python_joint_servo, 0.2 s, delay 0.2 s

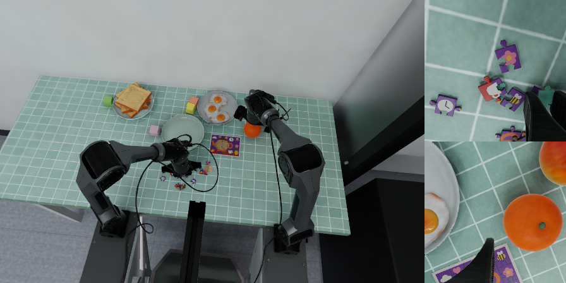R joints 24 112 -87 -13 60 53, 404 -168 101, 23 -10 -97, -40 -92 0, 99. L joints -47 101 -50 -1 41 -59, 197 92 14, 0 0 -100, 22 -97 0, 16. Camera -153 -37 979, 46 3 -89, 9 -100 2
right.servo_j([0.422, 1.963, -1.514, -0.234, 1.056, 0.927])
right.gripper.move(0.099)
left.servo_j([-0.825, 1.757, -0.864, -0.012, 0.718, -1.037])
left.gripper.move(0.016)

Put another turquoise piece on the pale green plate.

right.gripper.move(0.100)
left.servo_j([-0.823, 1.727, -0.897, -0.020, 0.788, -1.039])
left.gripper.move(0.014)
